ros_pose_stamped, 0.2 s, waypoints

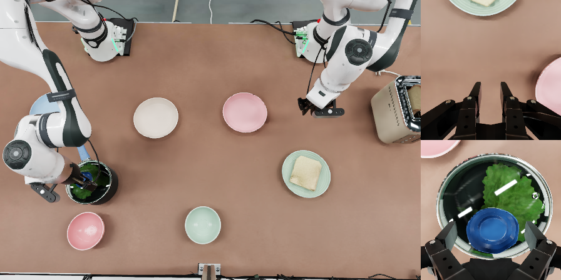R 671 -454 123, 0 1 -100, -54 -84 0, 87. L 405 383 176, 0 0 -100, 2 -100 0, 28. Camera 834 9 1055, -33 0 -94, -1 100 0
right_pose: {position: {x: 0.6708, y: -0.4543, z: 0.1226}, orientation: {x: -0.960, y: 0.280, z: 0.001, w: 0.003}}
right_gripper: {position: 0.0871}
left_pose: {position: {x: 0.4050, y: 0.3829, z: 0.1763}, orientation: {x: 1.000, y: 0.008, z: 0.000, w: 0.002}}
left_gripper: {position: 0.0282}

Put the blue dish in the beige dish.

right_pose: {position: {x: 0.6717, y: -0.4533, z: 0.1368}, orientation: {x: -0.961, y: 0.277, z: 0.001, w: 0.000}}
right_gripper: {position: 0.0874}
left_pose: {position: {x: 0.4044, y: 0.3830, z: 0.1762}, orientation: {x: 1.000, y: 0.009, z: -0.002, w: 0.001}}
left_gripper: {position: 0.0280}
